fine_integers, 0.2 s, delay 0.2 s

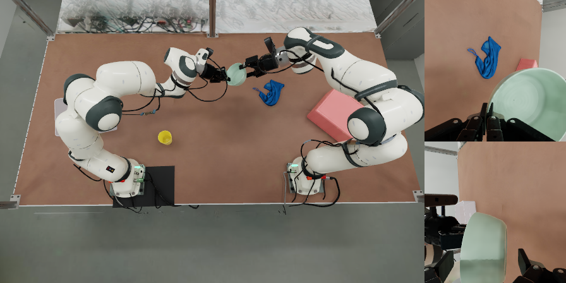R 460 -140 314, -2 85 -53, 2 -53 -85, 85. L 451 -68 260, 2 -81 -58, 1 -58 81, 4. Camera -165 30 1238, 27 -1 -96, -1 -100 0
45974,-14010,31364,-21296,-293,60,8537,45066,-6767,26034,21889,221,119,442

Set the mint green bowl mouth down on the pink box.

45529,-14203,31381,-21311,-258,119,8572,45089,-6771,26039,21894,226,142,12
